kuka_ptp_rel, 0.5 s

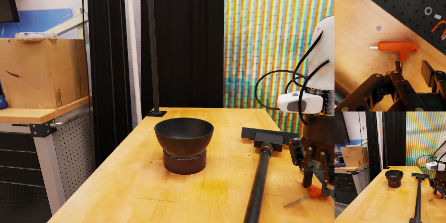R joints -23 -62 58 -176 56 116 -58, 237 86 35, -2 1 -100, -61 79 2, 36. Camera 431 545 335, 26 -92 -29, -96 -26 -4

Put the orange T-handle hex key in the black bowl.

PTP_REL {A1 -1.58, A2 -3.87, A3 2.43, A4 0.12, A5 2.78, A6 -3.48, A7 -1.31}
GRIP(35.4)
